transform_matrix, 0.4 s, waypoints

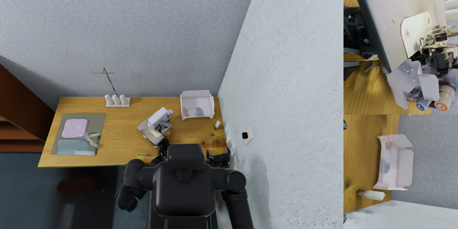R 253 -229 158, 95 14 -29, 16 -99 2, 107. L 333 123 20, 78 29 -55, 34 -94 0, 12. Camera -155 39 1379, 47 2 -88, 1 -100 -1
right matrix: 0.281 0.156 0.947 0.253 0.067 -0.987 0.143 -0.229 0.957 0.023 -0.288 0.158; gripper: 0.107
left matrix: 0.519 0.342 0.784 0.333 0.188 -0.940 0.285 0.123 0.834 -0.001 -0.552 0.020; gripper: 0.012

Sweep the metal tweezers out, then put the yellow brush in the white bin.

left matrix: 0.547 0.225 0.807 0.312 0.121 -0.974 0.189 0.124 0.828 -0.006 -0.560 0.019; gripper: 0.000
